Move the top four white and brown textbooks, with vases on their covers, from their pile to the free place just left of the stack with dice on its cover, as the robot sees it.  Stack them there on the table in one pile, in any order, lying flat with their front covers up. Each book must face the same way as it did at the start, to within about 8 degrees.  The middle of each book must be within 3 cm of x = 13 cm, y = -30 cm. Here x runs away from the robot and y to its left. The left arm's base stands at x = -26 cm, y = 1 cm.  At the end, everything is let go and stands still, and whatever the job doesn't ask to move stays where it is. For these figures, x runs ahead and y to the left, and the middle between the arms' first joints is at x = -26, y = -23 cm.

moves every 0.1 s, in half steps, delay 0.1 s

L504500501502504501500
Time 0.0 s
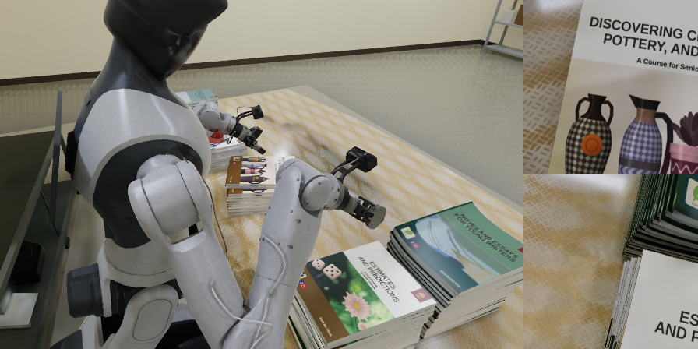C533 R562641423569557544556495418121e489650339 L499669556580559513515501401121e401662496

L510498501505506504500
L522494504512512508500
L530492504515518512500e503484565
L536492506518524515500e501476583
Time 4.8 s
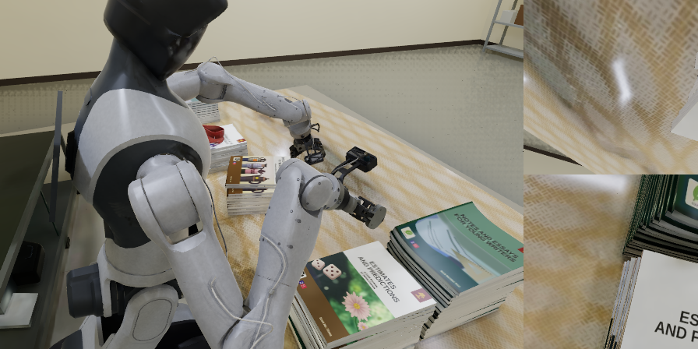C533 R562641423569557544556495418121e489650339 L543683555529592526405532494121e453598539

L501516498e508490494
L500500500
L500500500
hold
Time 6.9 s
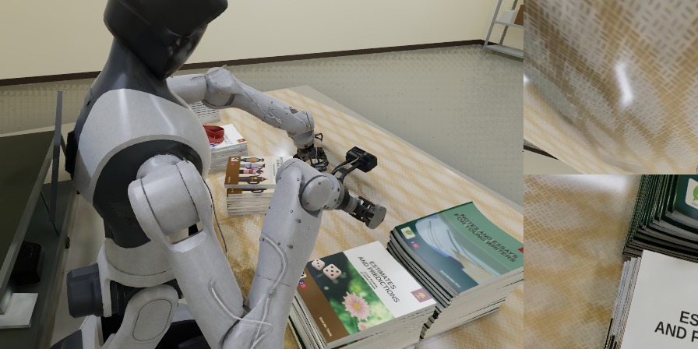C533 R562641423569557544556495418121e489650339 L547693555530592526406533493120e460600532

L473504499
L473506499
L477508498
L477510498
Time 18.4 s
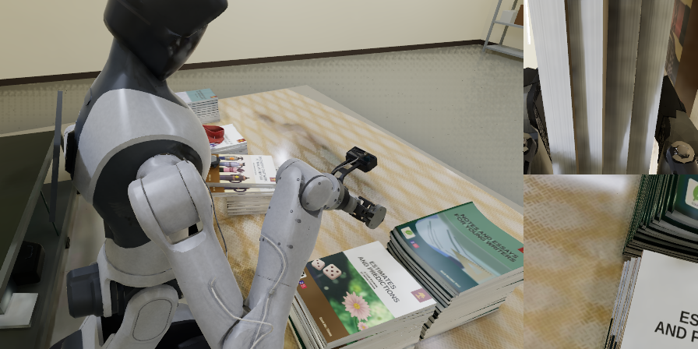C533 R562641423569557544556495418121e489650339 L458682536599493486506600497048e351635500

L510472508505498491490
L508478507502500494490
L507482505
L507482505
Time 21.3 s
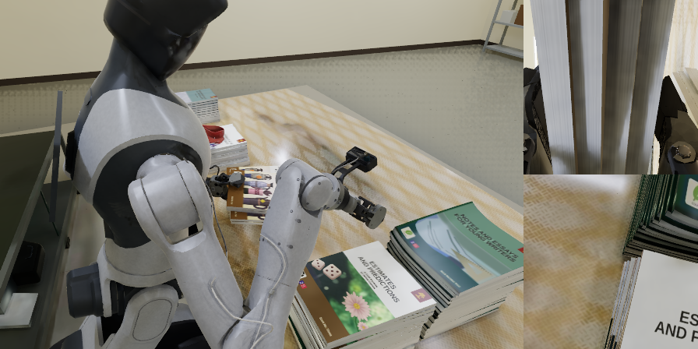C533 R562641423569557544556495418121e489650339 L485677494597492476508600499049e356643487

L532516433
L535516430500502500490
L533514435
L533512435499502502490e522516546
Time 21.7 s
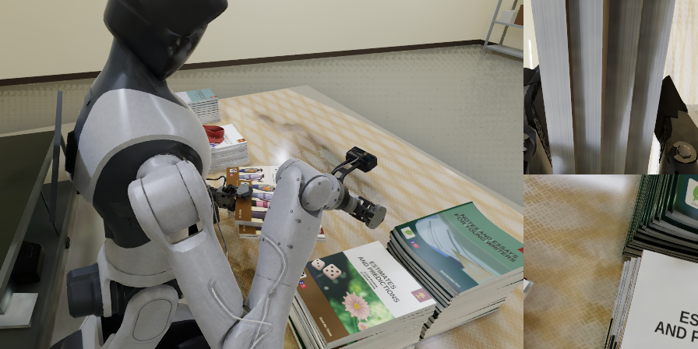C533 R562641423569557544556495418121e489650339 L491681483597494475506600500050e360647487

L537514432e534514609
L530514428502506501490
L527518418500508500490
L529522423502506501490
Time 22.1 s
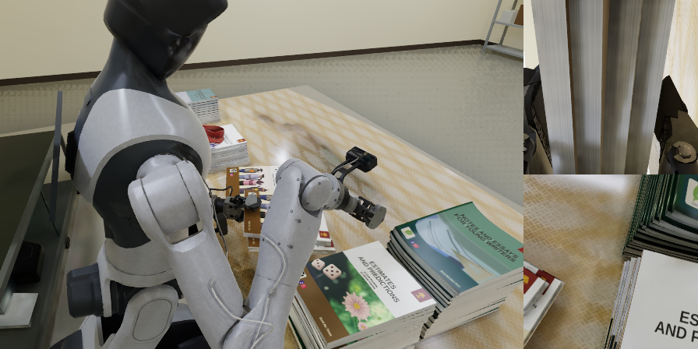C533 R562641423569557544556495418121e489650339 L498686473597497477503600499050e367650500

L522512449
L513516462503506499490
L511526470502502501490e533514508
L508534477501502503490e532512511
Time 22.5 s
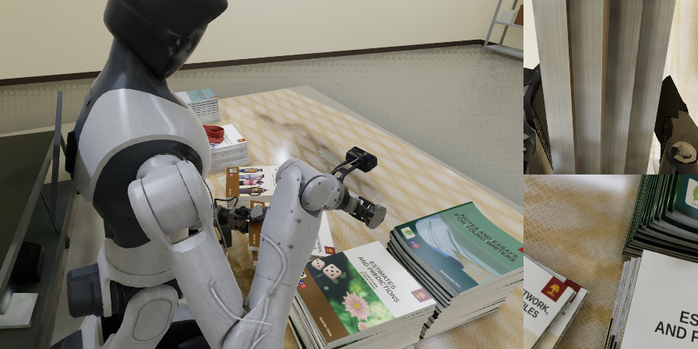C533 R562641423569557544556495418121e489650339 L502691465597500476500600500051e375653507

L503530480503504503490
L500528487505502504490
L500532489504502508490e522502516
L498536489505502510490e523500525
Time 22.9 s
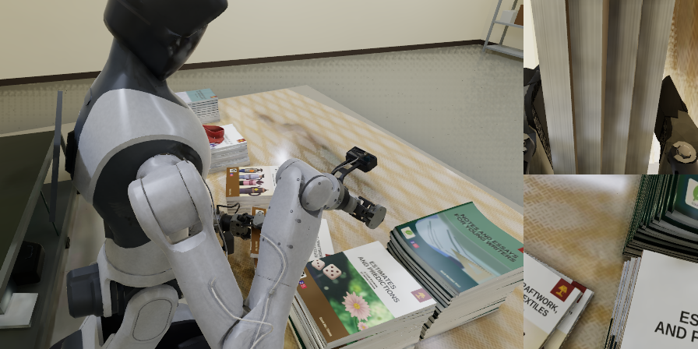C533 R562641423569557544556495418121e489650339 L503697464597503476497600500049e379654508

L496534488507504511460
L496524488506504508460
L495518490505504504460
L495512490506504506507e520494528
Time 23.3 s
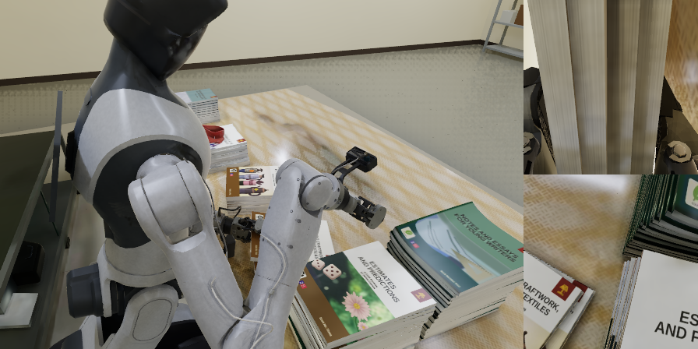C533 R562641423569557544556495418121e489650339 L503702464597509476491600501044e382654512

L495512490506502513507e521490537
L498512489510504520526
L498508487510504527521
L502506488511504529535
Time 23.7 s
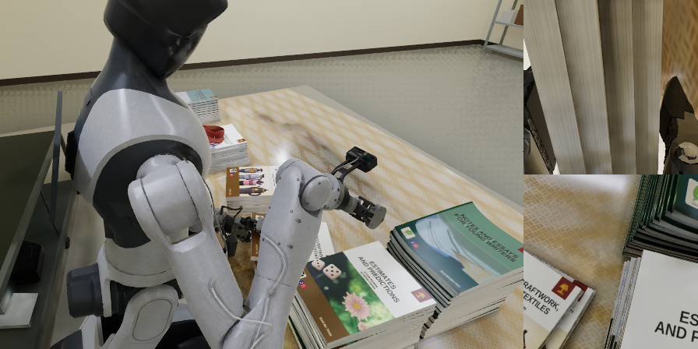C533 R562641423569557544556495418121e489650339 L503703463595521476479598505062e385652517

L508506490511502529524e523496519
L511508493511502529532e529500514
L510508491512504527520
L505506493510502525518
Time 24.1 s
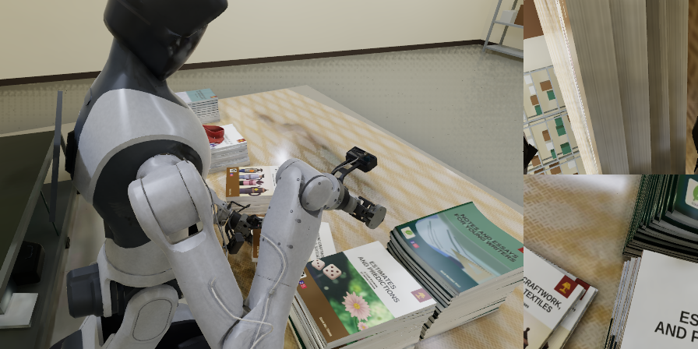C533 R562641423569557544556495418121e489650339 L504705462587543477458590510103e388652520

L499508496509502522509
L494508498510502520508
L491512501510500519500
L488508504507500511500
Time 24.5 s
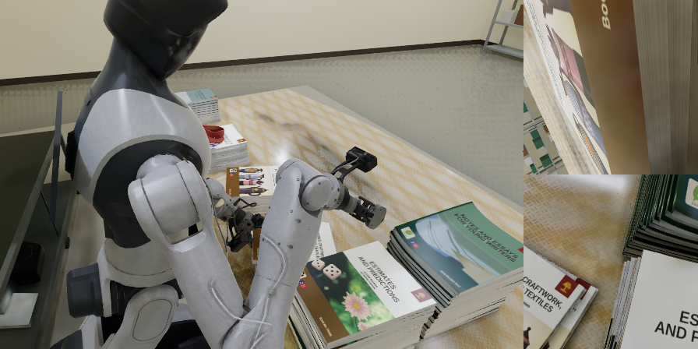C533 R562641423569557544556495418121e489650339 L504706462579558479444581515119e391653519

L485504505504500506500
L478508509
L473512510
L469516510506500502500
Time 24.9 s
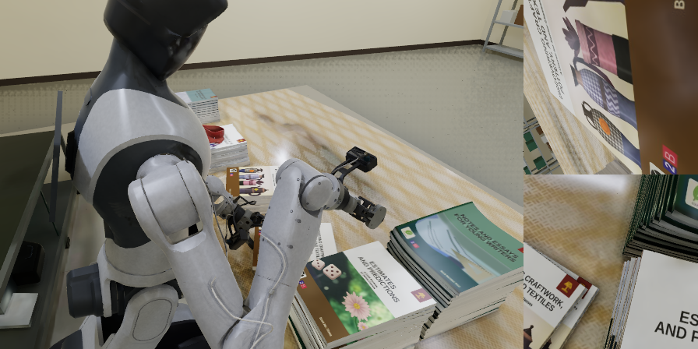C533 R562641423569557544556495418121e489650339 L502704462577560479442580515121e391652520

L463520510507502505500
L470522506506502506500
L472514507504502506500
L470504506504500506500
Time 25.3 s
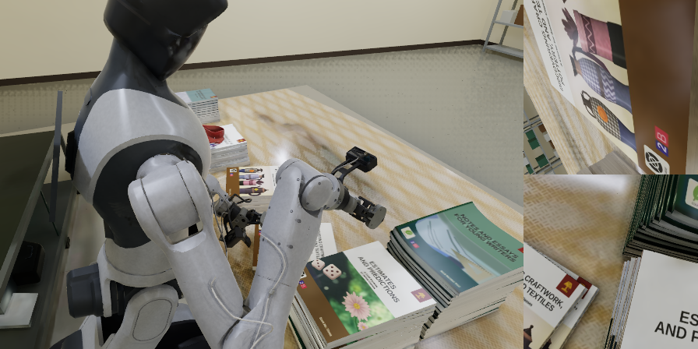C533 R562641423569557544556495418121e489650339 L499702463578559479443581515120e388651522

L474504508506500506500
L480506503507502505500
L485516505507502505500
L485522505506500506500
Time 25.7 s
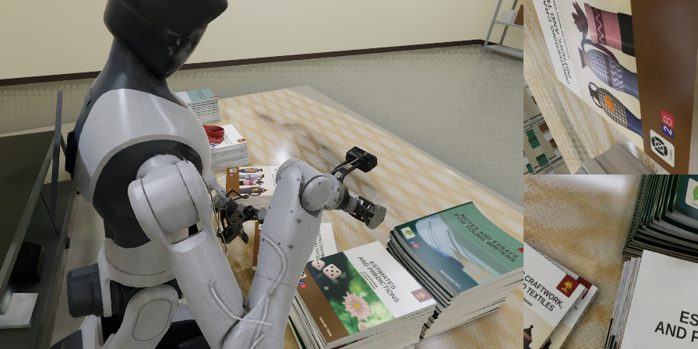C533 R562641423569557544556495418121e489650339 L497699464578559479443581515120e386649523

L485524505504500506500
L486524504504500506500
L486524504504502506500
L486524504506502506500
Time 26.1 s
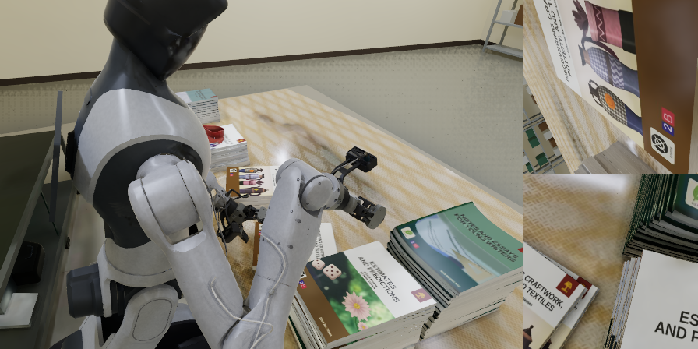C533 R562641423569557544556495418121e489650339 L497699464578559479443581514120e386649523

L486524504507502505500
L487524502505500504500
L487524502505500504500
L484526503506502506500
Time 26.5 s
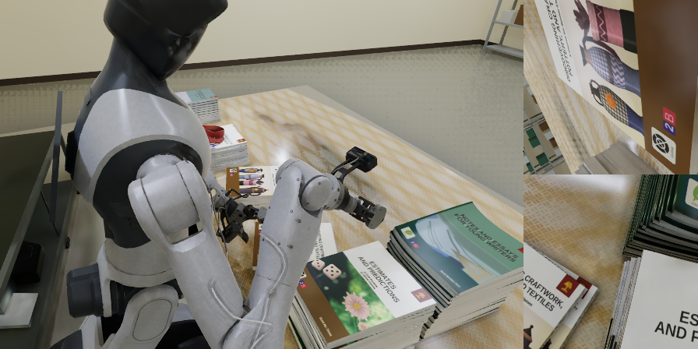C533 R562641423569557544556495418121e489650339 L497698464578559479443581514120e386649523

L485526501506502506500
L487526502506502506500
L487524502504502506500
L487524502504502506500
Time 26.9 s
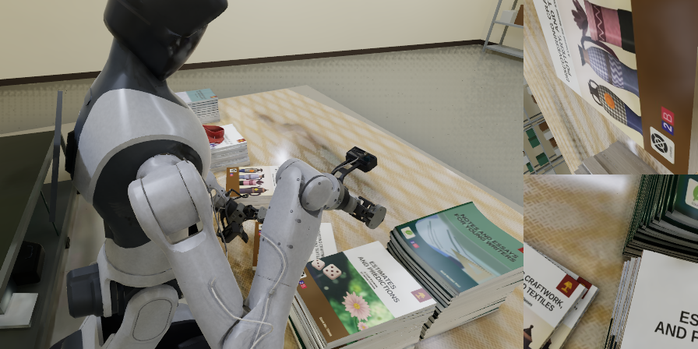C533 R562641423569557544556495418121e489650339 L497699464578559479443581515120e386649523

L487524502506502506500
L486524504507500505500
L486524504505500504500
L487524502504502506500
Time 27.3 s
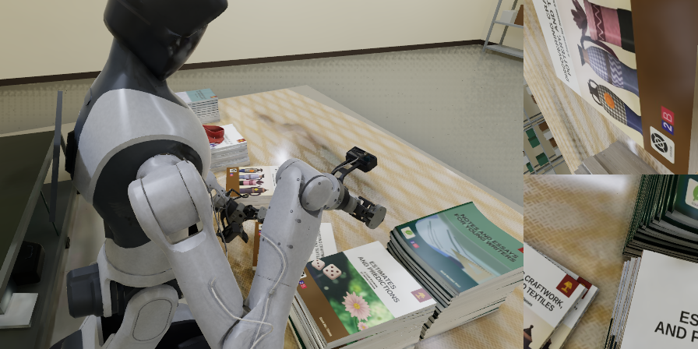C533 R562641423569557544556495418121e489650339 L497699464578559479443581515120e386649523

L485526501506502506500
L485526501506502506500
L486524504507502505500
L487524502504502506500
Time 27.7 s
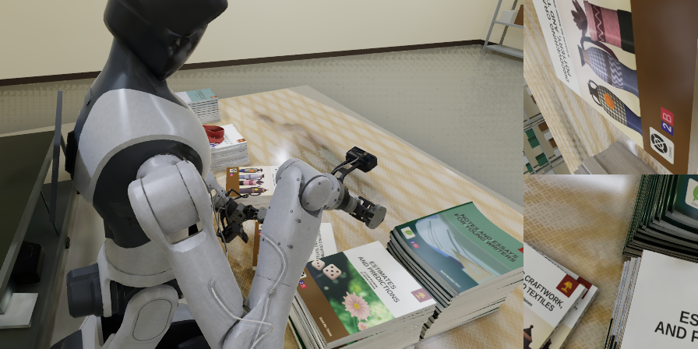C533 R562641423569557544556495418121e489650339 L497699464578559479443581515120e386649523

L487524502504502506500
L487524502505500504500
L488524504507500505500
L486526504506502506500
L485526501506502506500
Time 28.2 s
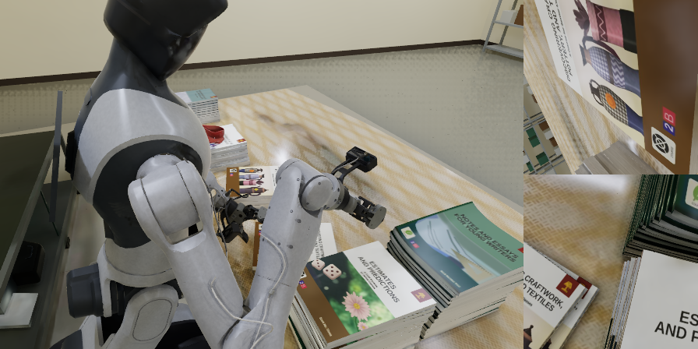C533 R562641423569557544556495418121e489650339 L497699464578559479443581514120e386649523

L484510503506502506500
L483496505506502506500
L481466506
L478448507505500504500
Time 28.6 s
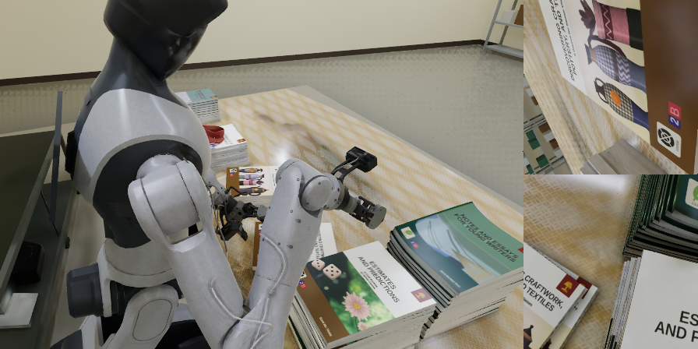C533 R562641423569557544556495418121e489650339 L496695464577560479442580515120e385649523

L481456506
L483478505505500504500
L485504505506500506500
L488516504504500506500
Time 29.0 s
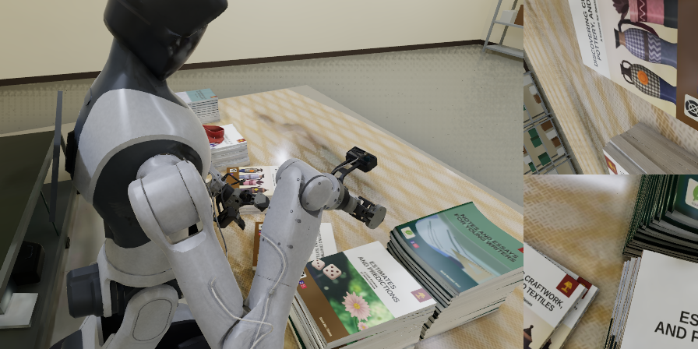C533 R562641423569557544556495418121e489650339 L495684464578559479443581515120e384647524

L490524505505500504500
L490524505505500504500
L490526505506502506500
L488526504506502506500
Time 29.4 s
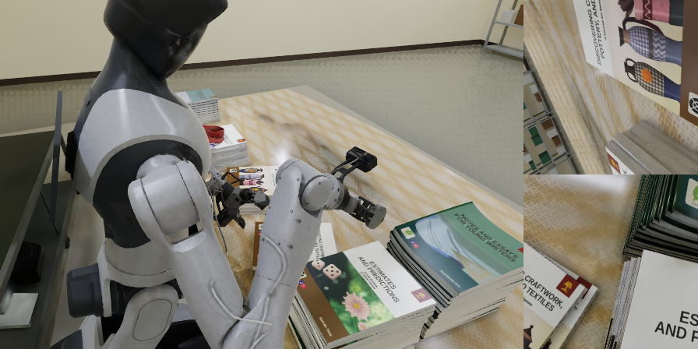C533 R562641423569557544556495418121e489650339 L495683464578559479443581515120e384647525

L490526505506500506500
L490524505504500506500
L490524505504500506500
L490524505507500505500
